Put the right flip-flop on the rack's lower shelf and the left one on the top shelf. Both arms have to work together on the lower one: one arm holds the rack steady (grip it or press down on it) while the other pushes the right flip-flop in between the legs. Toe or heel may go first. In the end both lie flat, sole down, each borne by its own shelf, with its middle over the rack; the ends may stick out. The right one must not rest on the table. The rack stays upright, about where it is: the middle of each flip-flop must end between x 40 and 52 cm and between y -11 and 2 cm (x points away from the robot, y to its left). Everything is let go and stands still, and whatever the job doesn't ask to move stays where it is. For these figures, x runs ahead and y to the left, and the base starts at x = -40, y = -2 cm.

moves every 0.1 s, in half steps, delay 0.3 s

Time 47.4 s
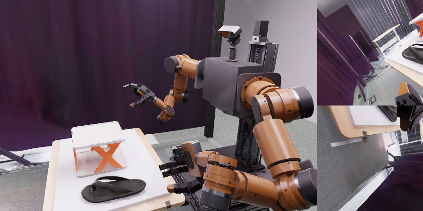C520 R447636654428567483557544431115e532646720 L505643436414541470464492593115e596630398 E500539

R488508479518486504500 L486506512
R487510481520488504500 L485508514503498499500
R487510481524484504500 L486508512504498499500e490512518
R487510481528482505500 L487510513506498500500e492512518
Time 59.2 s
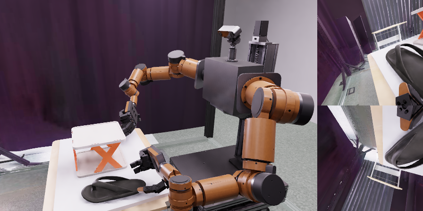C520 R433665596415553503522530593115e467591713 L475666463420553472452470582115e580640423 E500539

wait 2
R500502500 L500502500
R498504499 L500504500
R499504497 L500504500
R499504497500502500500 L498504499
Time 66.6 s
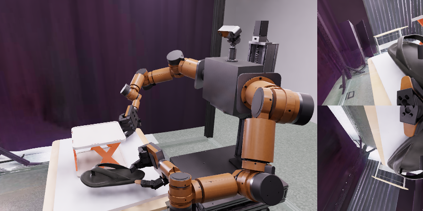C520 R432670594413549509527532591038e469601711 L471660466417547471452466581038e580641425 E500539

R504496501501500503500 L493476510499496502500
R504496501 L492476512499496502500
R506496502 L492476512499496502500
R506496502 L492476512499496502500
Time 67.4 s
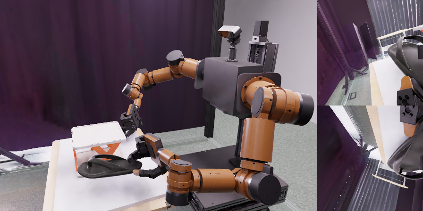C520 R434668595412547509527532591038e470601713 L469651470418545466448465578038e578641428 E500539

R504496501 L492476512499496502500
R504496501499500502500 L492476512499496502500
R506496502 L492476512499494502500
R506498502 L494478511
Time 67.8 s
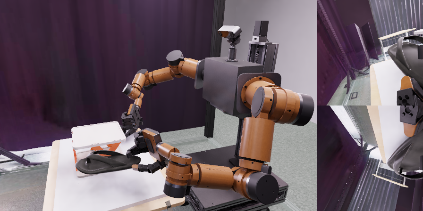C520 R435667595412547509527532591038e471602714 L467646473419545463445465576038e577641429 E500539

R504496501 L494478511499496502500
R504496501 L492476512
R506496502499500502500 L492476512499496502500
R506496502 L492476512
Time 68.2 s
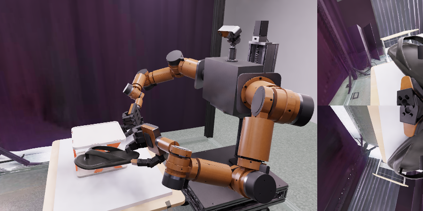C520 R436667595412546509526533591038e471602715 L466641475420544459443465574038e575640431 E500539

R506496502 L491476514499496502500
R506496502 L492476512501494503500e490498518
R504496501499500502500 L494480511
R504496501 L493482510500498500500
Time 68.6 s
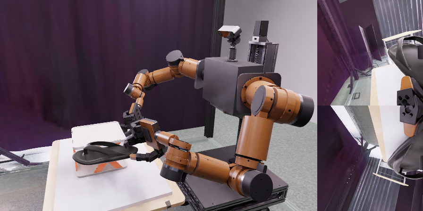C520 R438666596411546509526533591038e472603716 L464636478421544457441465572038e573639433 E500539

R506496502 L489480513500496500500
R506496502 L491478514
R506496502499500502500 L492480512499496502500
R506496502 L492482512
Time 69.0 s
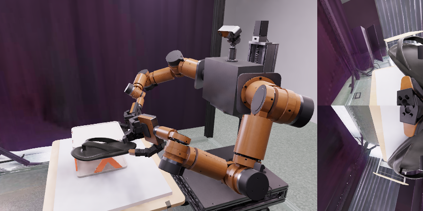C520 R439665596411545508526534591038e473604717 L462632480422544455439464570038e571639435 E500539

R506498502 L494484511
R504498501 L493486508500498500500
L496492505
R502498501 L496492505
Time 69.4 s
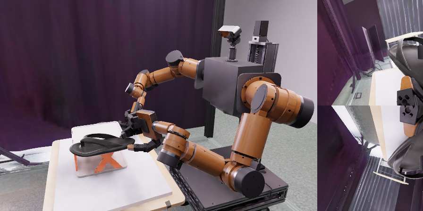C520 R440664596411544508525534591038e473604718 L461628483423543453438464569038e569637437 E500539

L496490507500498500500
R502498501499500502500 L496490507
R502498501 L496490507
R504498501 L496492507500498500500
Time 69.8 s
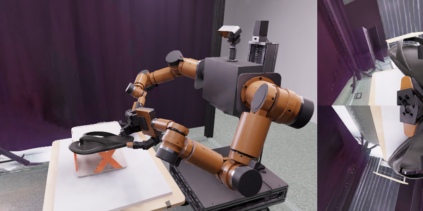C520 R440664597411544508525534591038e473604719 L460626484424543452436464568038e567636438 E500539

R502498501 L496494505
R502498501 L496494505
L497494503499498502500
R502498501 L497494503
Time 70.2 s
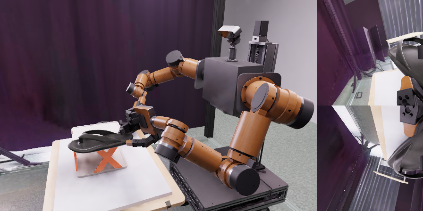C520 R441663597410543508525535590038e474605719 L459624486424543451436464567038e566636439 E500539

L499496504
L499496504
L497496503
R502500501 L497496503
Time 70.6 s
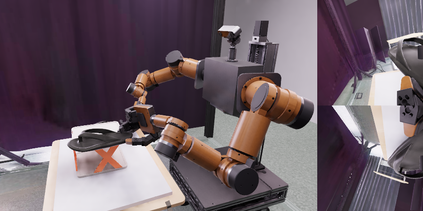C520 R441663597410543508525535590038e474605719 L459623486425543450435463567038e565635440 E500539

L499496504
R502498501 L499496502500498500500
L497496501
L497496503
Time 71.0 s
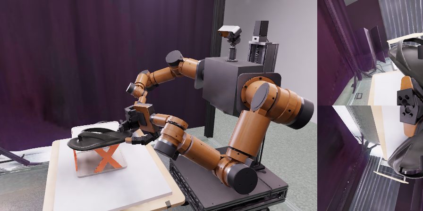C520 R441663597410543508525535590038e474605720 L458622487425543450435463567038e565635440 E500539

R502498501499502502500 L497496503
L499496504
L499498502
L497498501
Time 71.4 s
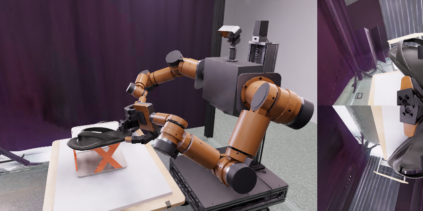C520 R441662597410542509525535590038e474605720 L458621487425543450435463566038e564634441 E500539

hold
hold
hold
hold
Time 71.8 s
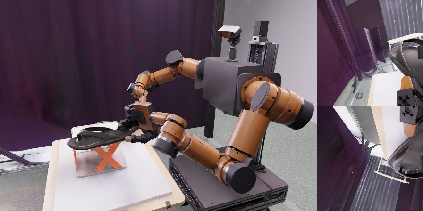C520 R441662597410543509525535590038e475606720 L457621488425543450435463566038e564634441 E500539

hold
hold
hold
R511500506500496500500 L497498510
